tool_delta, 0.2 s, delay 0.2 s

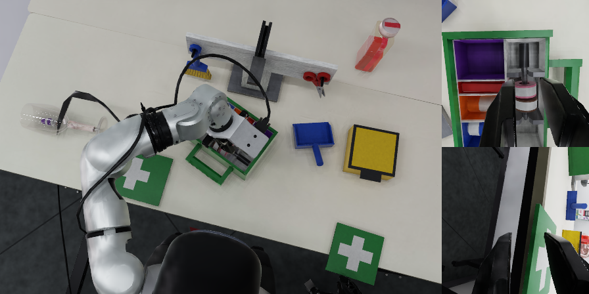R 254 934 -49, -40 46 80, -2 -87 49, 25. L 28 832 224, 28 94 -20, -59 0 -81, 20. Camera 940, 0 97 26, 100 0 0

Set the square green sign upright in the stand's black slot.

R492491490468463498500 L500500500500500500499
